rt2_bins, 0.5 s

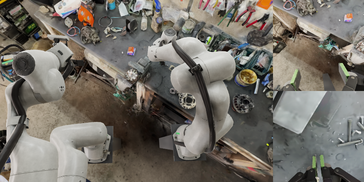R 551 -173 35, 0 0 -100, 100 -5 0, 10. L 354 354 401, 50 -1 -87, -2 -100 0, 87. Camera -45 32 1088, 33 0 -94, -3 -100 -1

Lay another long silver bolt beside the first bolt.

0 173 141 134 129 127 192 226 128 128 128 128 128 128 0
